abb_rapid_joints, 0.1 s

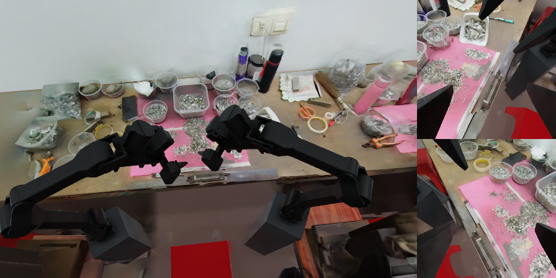R joints 1 71 74 -44 0 0, 186 -56 289, 39 65 -65, 85 -52 0, 86. L joints -1 70 74 -44 0 -1, 158 42 285, 33 -67 -66, -89 -45 1, 86. Camera -192 -36 931, 52 -3 -85, -9 -100 -1
T_ROB_R: MoveAbsJ [0.8,70.9,74.3,-44.3,-0.3,0.0], vmax, fine, tool0;
T_ROB_R: g_MoveTo 86.0;
T_ROB_L: MoveAbsJ [-1.2,70.5,73.5,-44.2,-0.1,-0.5], vmax, fine, tool0;
T_ROB_L: g_MoveTo 86.0;

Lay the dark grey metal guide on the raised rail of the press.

T_ROB_L: MoveAbsJ [0.1,70.5,73.8,-44.4,0.0,-0.4], vmax, fine, tool0;
